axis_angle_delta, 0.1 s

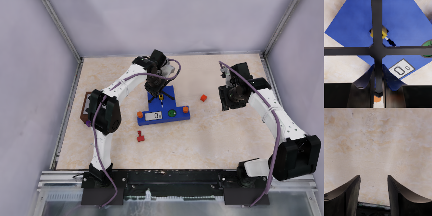R 281 -249 170, 39 7 -92, 19 -98 0, 40. L 386 77 120, 22 -21 -95, -63 -78 3, 10. Camera -169 10 967, 49 4 -87, 0 -100 -4

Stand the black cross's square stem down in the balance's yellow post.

right rotation: 0.14 -0.99 -0.02 0.1; gripper: 4.0
left position: -0.2 0.0 -1.8; rotation: 0.58 0.81 -0.11 0.8; gripper: 0.0
